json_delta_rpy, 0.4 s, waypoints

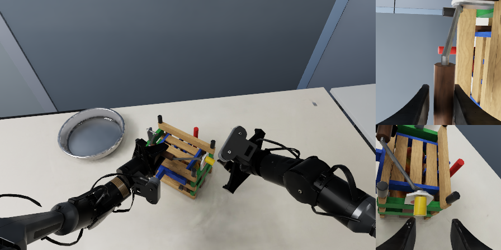R 335 -123 219, 62 43 -65, 73 -61 30, 33. L 382 36 195, 67 -73 -16, -14 9 -99, 24. Camera 0 7 746, 65 -7 -76, -10 -99 0

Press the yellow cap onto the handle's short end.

{"right": {"position": {"x": 0.0, "y": -0.1, "z": 0.6}, "rotation": {"roll": 0.0, "pitch": 0.8, "yaw": 0.0}}, "left": {"position": {"x": -14.2, "y": 12.1, "z": -30.5}, "rotation": {"roll": 1.9, "pitch": 1.4, "yaw": -0.2}, "grip": 0.23}}
